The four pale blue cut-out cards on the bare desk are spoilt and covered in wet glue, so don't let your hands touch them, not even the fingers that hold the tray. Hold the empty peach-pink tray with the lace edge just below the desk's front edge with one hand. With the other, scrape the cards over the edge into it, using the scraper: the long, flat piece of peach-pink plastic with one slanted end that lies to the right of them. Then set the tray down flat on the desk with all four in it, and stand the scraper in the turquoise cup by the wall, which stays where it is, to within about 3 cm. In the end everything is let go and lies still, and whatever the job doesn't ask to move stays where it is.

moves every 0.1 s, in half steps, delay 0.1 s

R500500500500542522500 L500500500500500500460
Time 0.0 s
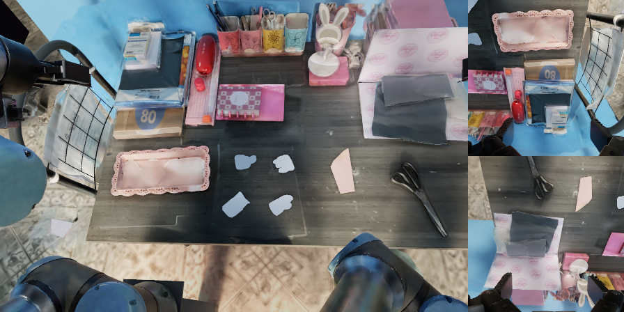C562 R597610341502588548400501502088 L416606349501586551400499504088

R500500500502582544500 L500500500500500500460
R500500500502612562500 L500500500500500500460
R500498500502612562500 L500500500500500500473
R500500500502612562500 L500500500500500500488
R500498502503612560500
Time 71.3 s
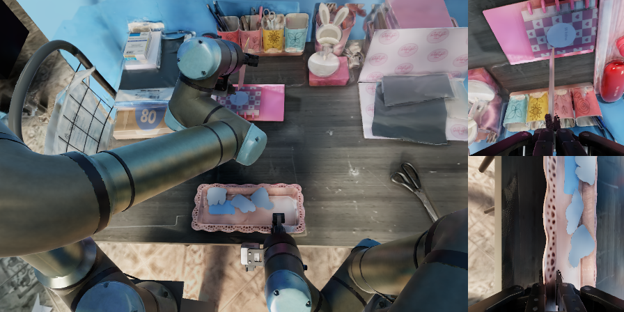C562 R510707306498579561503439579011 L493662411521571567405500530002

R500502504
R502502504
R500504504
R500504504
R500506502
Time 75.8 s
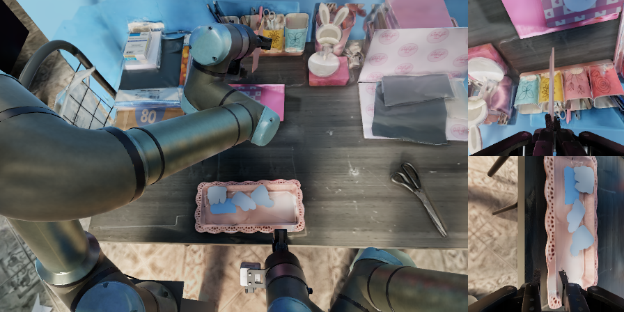C562 R510700295497580560504440580023 L506658427531563571407504537002

L615482653532522485498
L601490644533522487498
L585498626533520487498
L563506602531516489498
L545510574525512492498
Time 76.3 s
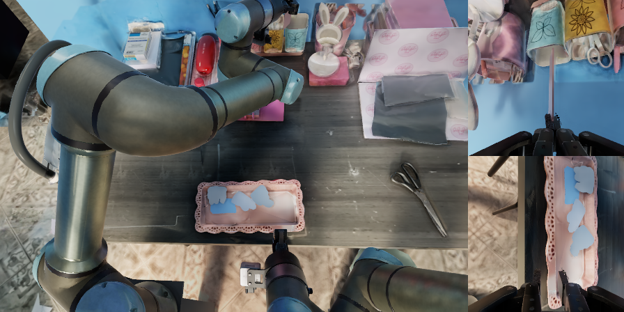C562 R510700295497580560504440580023 L529654459549540577415503553002

L526510545514508497498
L510504519506504499498
L502502504
hold
L500504500
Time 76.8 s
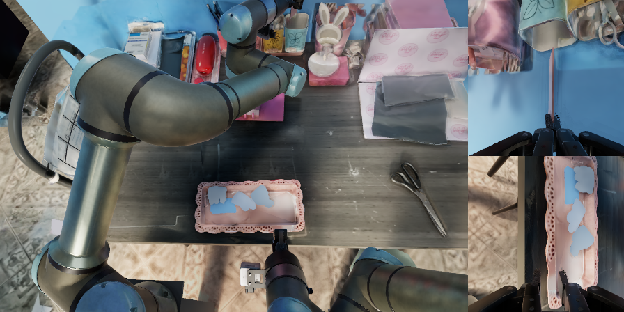C562 R510700295497580560504440580023 L534655466554531578418500557002

L500504500
L500504500
hold
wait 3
L504512502
L510522505
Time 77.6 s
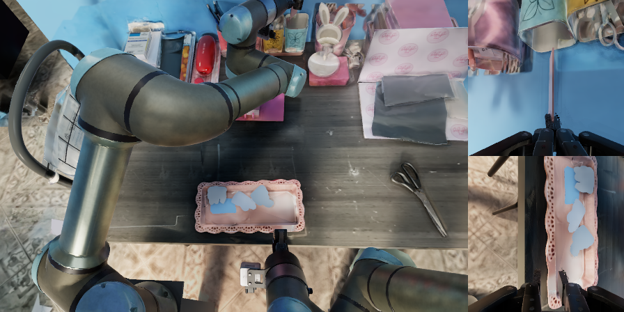C562 R510700295497580560504440580023 L534656467554531578418500557002

L511530507
L511526509
L507520507
L506520505
L502524500
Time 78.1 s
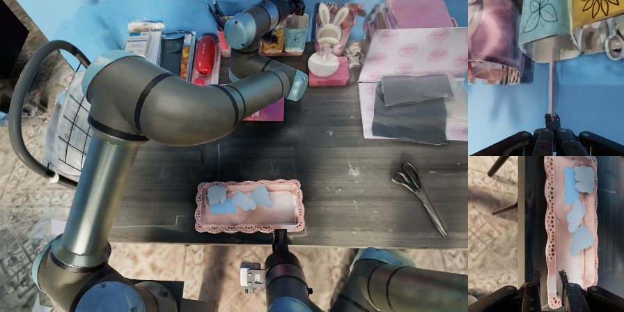C562 R510700295497580560504440580023 L536662468554531578418500557002

L502530500
L500530500
L500534500
L500532500
L500532500
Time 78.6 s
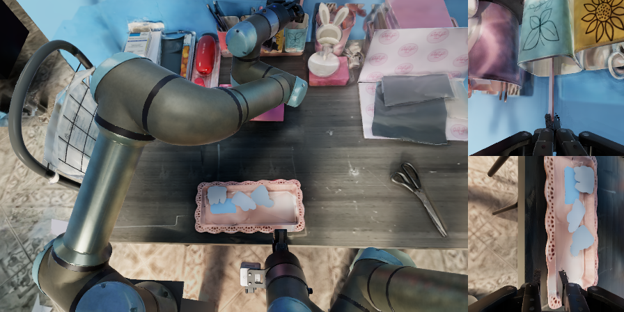C562 R510700295497580560504440580023 L536669468554531578418500557002

L500528500
L500524500
L500522500
L500520500
L500518500
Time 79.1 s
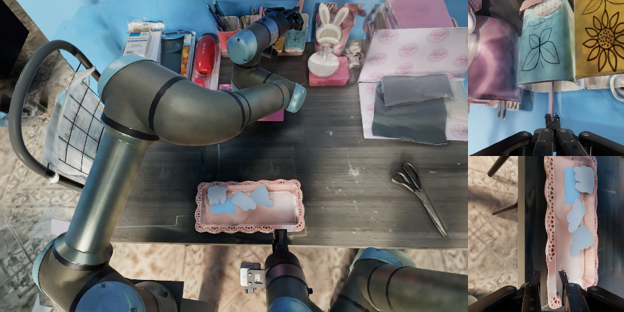C562 R510700295497580560504440580023 L536675468554531578418500557002

L500516500
L500514500
L500512500
L500510500
L500510500
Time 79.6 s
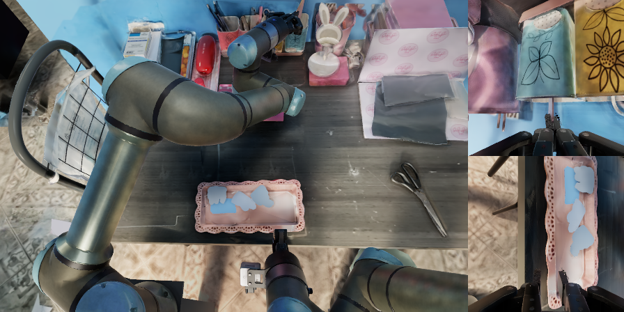C562 R510700295497580560504440580023 L536679468554531578418500557002

L500510500
L500508500
L500506500
L500506502
L502506502
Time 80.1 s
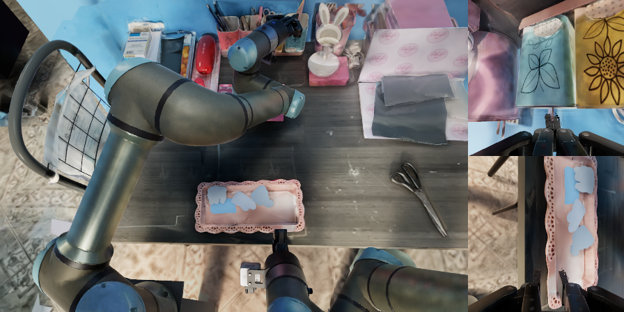C562 R510700295497580560504440580023 L536681467554531578418500557002

L502504502
L500502500
L500502500
L500504500
L500506500
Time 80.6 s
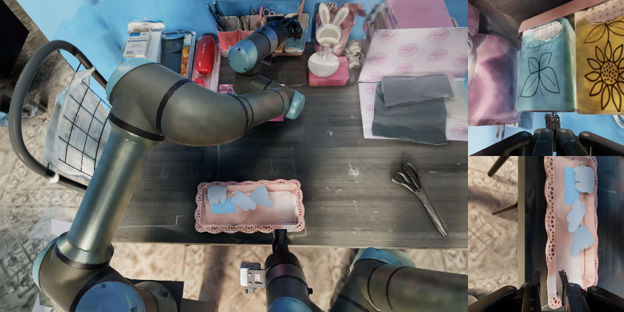C562 R510700295497580560504440580023 L536683467554531578418500557002

L500504500
L500504500
L500504500
L500504500
L500504500
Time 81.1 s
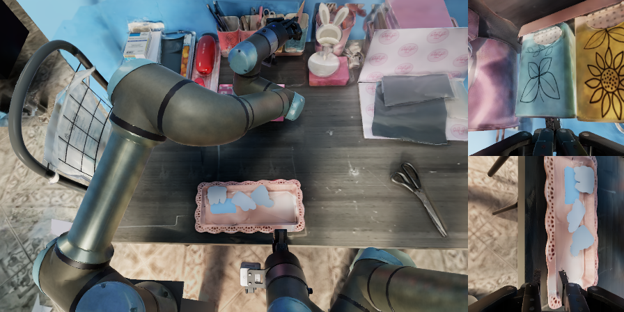C562 R510700295497580560504440580023 L536684467554531578418500557002

L500504500
hold
hold
hold
hold
L500498502500500500520
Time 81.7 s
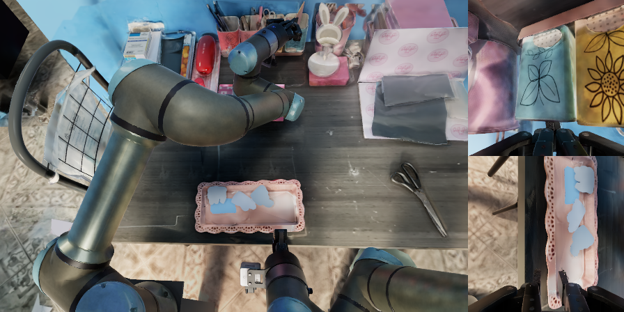C562 R510700295497580560504440580023 L536685467554531578418500557002

L500498500500500500520
L500500500500500500520
L500500500500500500508
L495496491
L489494483
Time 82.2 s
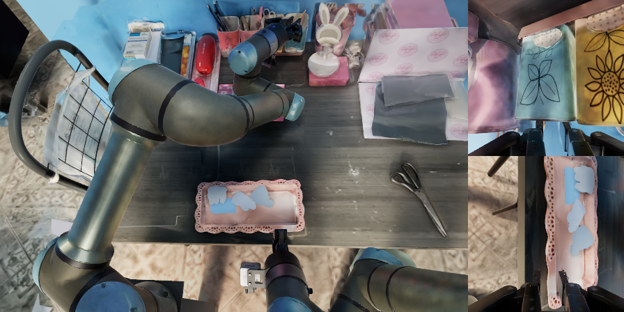C562 R510700295497580560504440580023 L536685467554531578418500557022

L484490476
L486484481
L489486485
L491484487
L491480487
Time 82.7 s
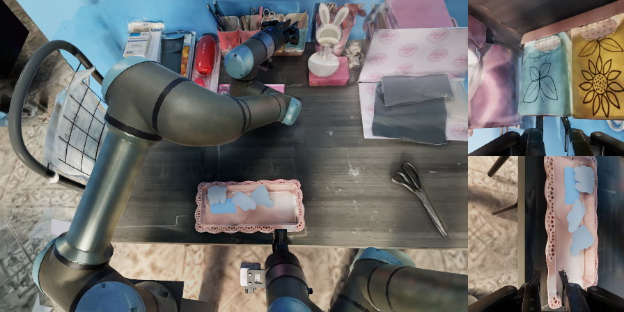C562 R510700295497580560504440580023 L533684463554531578418500557022

L489476485
L489474485
L491474487
L495472491
L495472493
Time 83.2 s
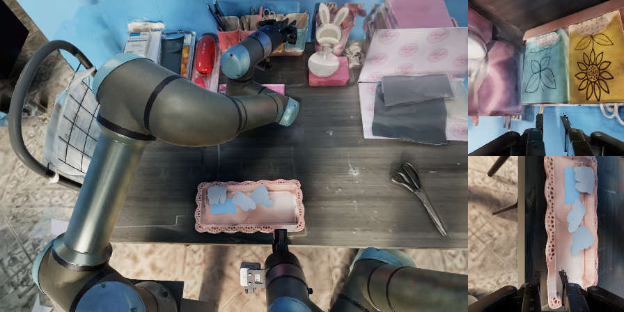C562 R510700295497580560504440580023 L531680460554531578418500557022

L495472493
L496480496
L498488498
L500496500
L500496500
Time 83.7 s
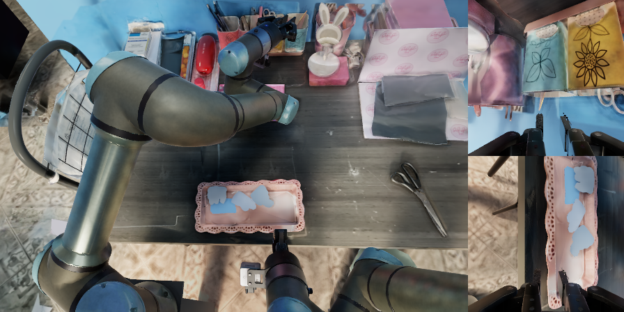C562 R510700295497580560504440580023 L530676459554531578418500557022

L500494500
L500494500
L500496500
hold
hold
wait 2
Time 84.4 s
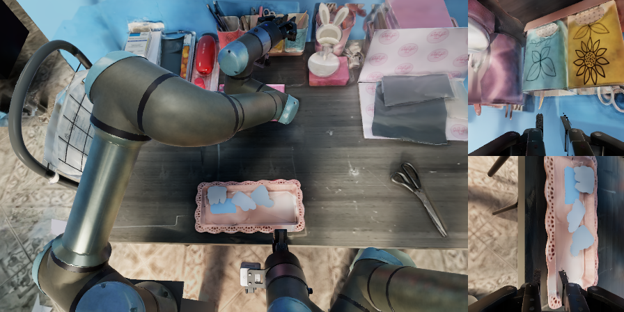C562 R510700295497580560504440580023 L530675459554531578418500557022

hold
hold
hold
hold
hold
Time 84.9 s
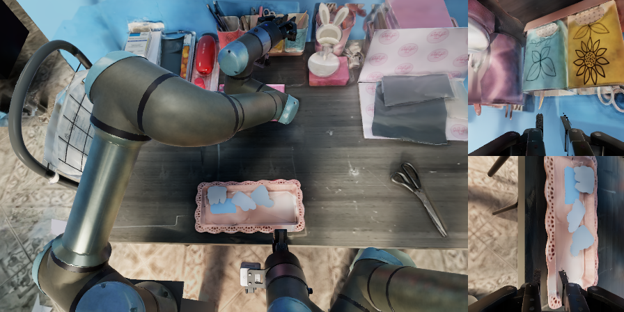C562 R510700295497580560504440580023 L530675459554531578418500557022

hold
hold
hold
hold
hold
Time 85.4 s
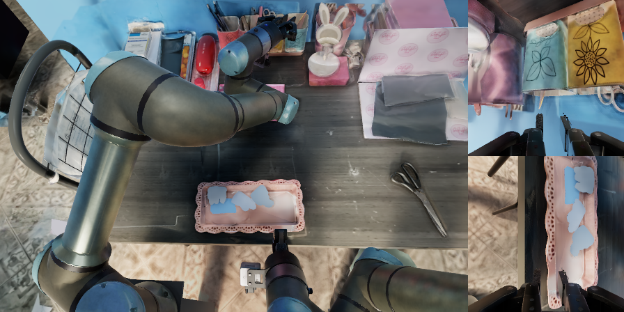C562 R510700295497580560504440580023 L530675459554531578418500557022

done
